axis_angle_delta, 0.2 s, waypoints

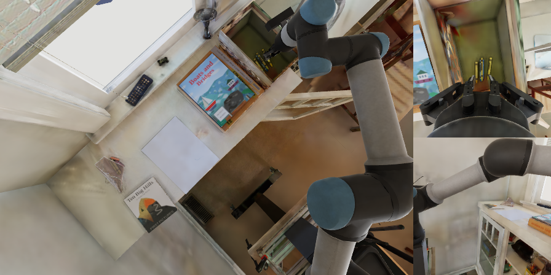R 817 -396 494, 13 -2 -99, -16 -99 0, 34. Camera 714 58 1227, 5 -4 -100, -68 -73 0

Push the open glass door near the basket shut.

position: -2.2 -1.5 5.6; rotation: -0.98 0.18 0.07 0.1; gripper: 0.1
